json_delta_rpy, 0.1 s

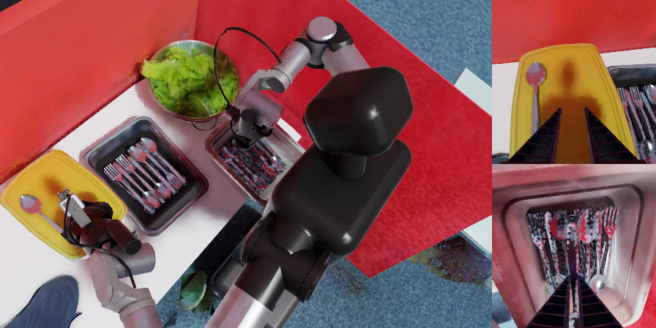R 230 -112 138, -3 -14 -99, -11 -98 15, 12. L 445 395 199, 80 -9 -60, -11 -99 0, 34. Camera 117 422 1176, 7 -41 -91, -75 -62 22

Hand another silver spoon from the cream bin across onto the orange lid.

{"right": {"position": {"x": 10.1, "y": 13.8, "z": 7.1}, "rotation": {"roll": 0.2, "pitch": 0.0, "yaw": -4.9}, "grip": 0.00}, "left": {"position": {"x": -4.4, "y": -26.1, "z": 1.1}, "rotation": {"roll": 0.2, "pitch": 0.1, "yaw": -3.2}}}
